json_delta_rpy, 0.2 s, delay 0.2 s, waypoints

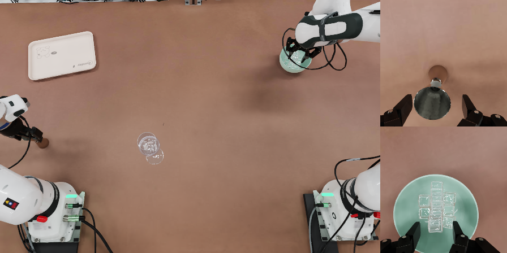R 585 -432 74, 0 1 -100, -36 -93 0, 53. L 221 631 100, -4 2 -100, -10 -99 -2, 76. Camera -101 17 1040, 36 1 -93, -1 -100 -1

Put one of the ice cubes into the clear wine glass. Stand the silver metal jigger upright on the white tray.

{"right": {"position": {"x": 6.8, "y": -1.0, "z": -5.9}, "rotation": {"roll": -0.1, "pitch": -0.2, "yaw": -0.4}, "grip": 0.60}, "left": {"position": {"x": 9.0, "y": 2.3, "z": 6.1}, "rotation": {"roll": -0.6, "pitch": -2.4, "yaw": 2.1}}}
